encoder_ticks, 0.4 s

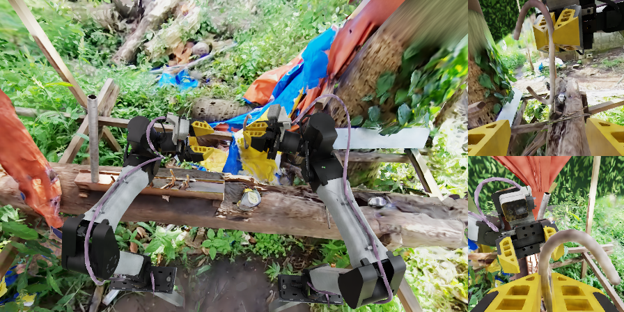R joints 18 77 77 -1 -58 -1, 304 -35 438, 24 97 0, 97 -24 1, 7. L joints -9 81 62 31 76 -4, 310 69 386, 8 -100 5, -99 -8 -14, 55. Camera -135 -11 971, 56 1 -83, 6 -100 2
2251,2920,2923,2038,1387,2036,7,1945,2965,2755,2403,2916,1998,55

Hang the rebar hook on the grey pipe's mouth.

2251,2920,2923,2038,1387,2036,0,1841,3019,2824,2363,2858,2002,56
